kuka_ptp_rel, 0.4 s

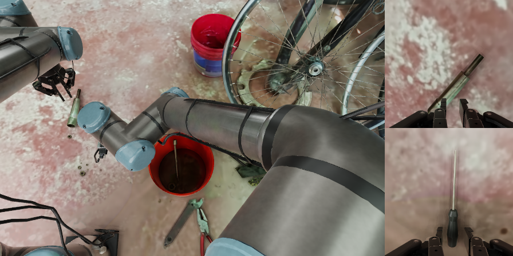R joints 135 -63 103 -119 -99 141, 317 136 22, -2 -25 -97, 100 -9 0, 34. L joints 88 -69 99 -108 -90 142, 541 429 94, -20 0 -98, 58 -81 -12, 23. Camera 78 5 765, 42 -4 -91, -5 -100 2

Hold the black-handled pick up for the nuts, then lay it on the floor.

R: PTP_REL {A1 -0.02, A2 0.11, A3 -0.02, A4 -0.10, A5 0.00, A6 -0.02}
R: GRIP(34.4)
L: GRIP(23.1)
